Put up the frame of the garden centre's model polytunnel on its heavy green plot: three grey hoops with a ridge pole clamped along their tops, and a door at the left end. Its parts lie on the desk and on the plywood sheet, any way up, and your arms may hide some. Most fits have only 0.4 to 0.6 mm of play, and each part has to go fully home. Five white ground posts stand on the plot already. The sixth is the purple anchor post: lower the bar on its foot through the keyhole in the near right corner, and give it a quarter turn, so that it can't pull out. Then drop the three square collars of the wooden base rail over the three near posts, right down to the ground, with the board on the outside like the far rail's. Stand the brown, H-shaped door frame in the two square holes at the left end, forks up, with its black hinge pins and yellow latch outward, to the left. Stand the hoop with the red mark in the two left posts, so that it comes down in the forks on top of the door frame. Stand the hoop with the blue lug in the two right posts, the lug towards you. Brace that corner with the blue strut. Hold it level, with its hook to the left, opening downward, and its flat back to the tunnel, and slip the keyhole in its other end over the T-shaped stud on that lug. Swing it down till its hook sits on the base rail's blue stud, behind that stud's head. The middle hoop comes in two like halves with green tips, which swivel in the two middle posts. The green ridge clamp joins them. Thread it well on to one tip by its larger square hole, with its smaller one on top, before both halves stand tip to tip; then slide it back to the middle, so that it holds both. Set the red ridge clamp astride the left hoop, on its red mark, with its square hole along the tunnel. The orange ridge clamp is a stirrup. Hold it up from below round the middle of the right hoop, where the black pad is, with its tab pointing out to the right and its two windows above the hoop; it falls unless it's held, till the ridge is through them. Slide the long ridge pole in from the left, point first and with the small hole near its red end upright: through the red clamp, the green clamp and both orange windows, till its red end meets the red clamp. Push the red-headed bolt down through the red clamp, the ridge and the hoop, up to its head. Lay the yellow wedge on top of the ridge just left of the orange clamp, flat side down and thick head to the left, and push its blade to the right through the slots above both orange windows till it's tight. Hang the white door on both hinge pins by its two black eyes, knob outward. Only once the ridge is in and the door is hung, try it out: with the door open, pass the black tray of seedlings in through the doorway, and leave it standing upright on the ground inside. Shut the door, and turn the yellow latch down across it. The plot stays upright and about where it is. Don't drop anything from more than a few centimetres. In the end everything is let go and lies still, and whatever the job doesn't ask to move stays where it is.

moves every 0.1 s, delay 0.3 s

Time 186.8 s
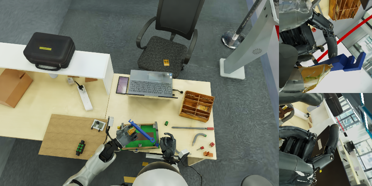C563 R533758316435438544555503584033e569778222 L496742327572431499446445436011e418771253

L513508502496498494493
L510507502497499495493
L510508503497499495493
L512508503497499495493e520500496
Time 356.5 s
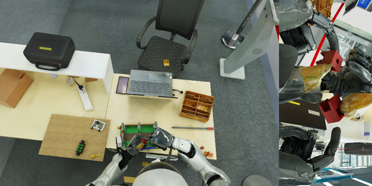C563 R511756311433571522434430528042e600768260 L506757311566429476456489411016e437774244

R496505501
R498503500
hold
hold
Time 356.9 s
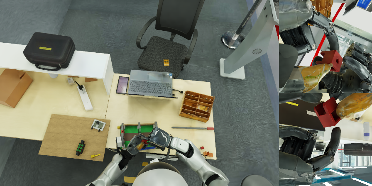C563 R509758311433571522434430528042e599768261 L506757311566429476456489411016e437774244

hold
R500500500500500500460
R500500500500500500460
R500500500500500500481
R501500500500500500484
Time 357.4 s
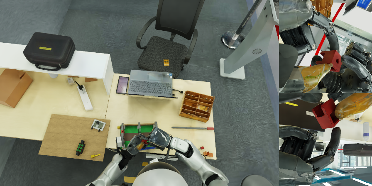C563 R509759311433571522434430528033e599768261 L506757311566429476456488411016e437774244

R501500500500500500484
R500500500500500500484
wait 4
L500500500500500500526
L500500500500500500526
L500500500500500500516
hold
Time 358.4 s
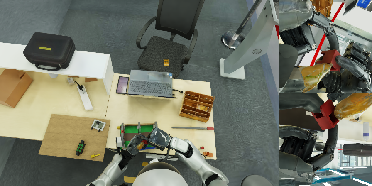C563 R509759311433571522434430528020e599768260 L506757311566429476456489411017e437774244

hold
hold
hold
hold
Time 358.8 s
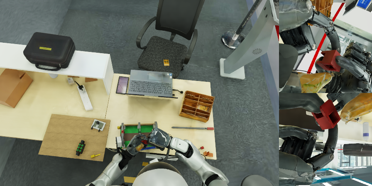C563 R509759311433571521434430528020e599768260 L506757311566429476456489411033e437774244

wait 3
L492502504
L485503507
L484503508
L492502504
L493501504e504500496
L492501504e505500496
L494501502
